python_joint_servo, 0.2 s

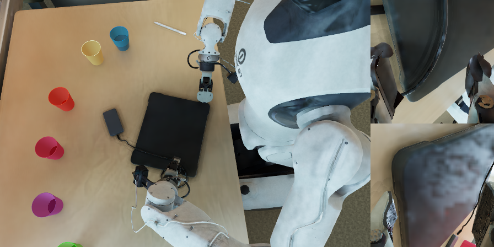R joints -62 -13 8 -122 -154 -1 -11, 171 -112 53, 13 77 -62, 11 61 78, 71. L joints 43 -40 -20 -89 -11 1 -61, 309 147 45, -20 -57 -79, -26 -75 61, 58. Camera 291 335 993, -3 -35 -94, -100 10 0
right.servo_j([-1.090, -0.222, 0.134, -2.138, -2.693, -0.021, -0.184])
right.gripper.move(0.071)
left.servo_j([0.749, -0.707, -0.352, -1.561, -0.185, 0.010, -1.065])
left.gripper.move(0.058)

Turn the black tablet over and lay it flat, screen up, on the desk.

right.servo_j([-1.104, -0.232, 0.127, -2.076, -2.700, 0.095, -0.191])
right.gripper.move(0.061)
left.servo_j([0.747, -0.711, -0.352, -1.549, -0.185, 0.003, -1.068])
